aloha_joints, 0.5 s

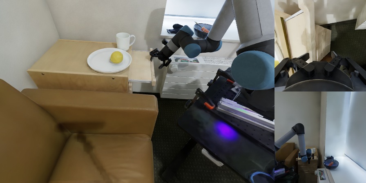R joints -209 -40 124 -184 -58 18, 567 -17 -25, 38 39 -84, -59 -59 -54, 85. Camera 108 636 503, 47 -51 -72, -69 -72 6
[-3.655, -0.695, 2.157, -3.203, -1.018, 0.321, 1.00]

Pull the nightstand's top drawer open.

[-3.743, -0.719, 2.220, -3.190, -1.009, 0.221, 1.00]
